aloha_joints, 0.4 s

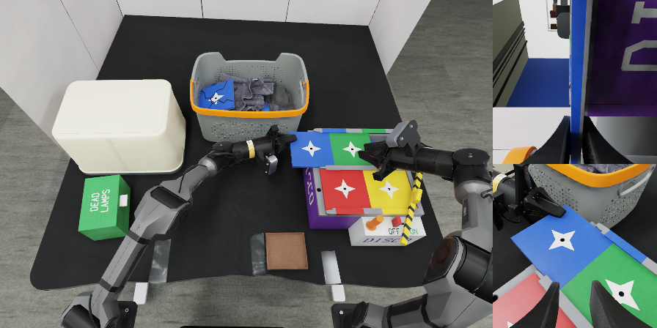R joints -30 97 -74 58 70 -99, 397 -328 237, 54 62 -57, 75 -66 -1, 22. L joints -30 159 -129 66 -47 33, 505 -164 128, 29 -96 -2, 0 2 -100, 7. Camera -4 -7 857, 50 -2 -87, 1 -100 2
[-0.517, 2.778, -2.246, 1.153, -0.825, 0.578, 0.07, -0.525, 1.690, -1.286, 1.013, 1.214, -1.733, 0.22]

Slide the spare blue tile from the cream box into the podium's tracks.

[-0.539, 2.842, -2.369, 1.174, -0.798, 0.519, 0.00, -0.525, 1.690, -1.286, 1.013, 1.214, -1.733, 0.22]
